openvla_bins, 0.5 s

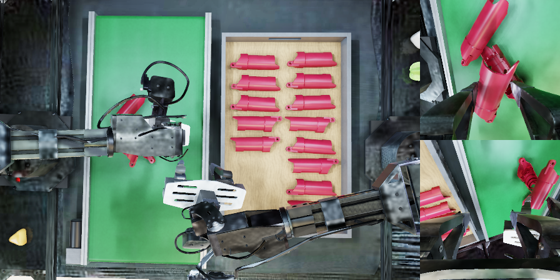R -27 57 707, -20 -40 89, -95 -13 -27, 58. L -156 -17 766, -42 -11 90, 90 5 42, 35. Camera 885, -3 -3 -100

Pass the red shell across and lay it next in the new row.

119 115 131 130 127 123 233 173 131 123 111 141 124 0
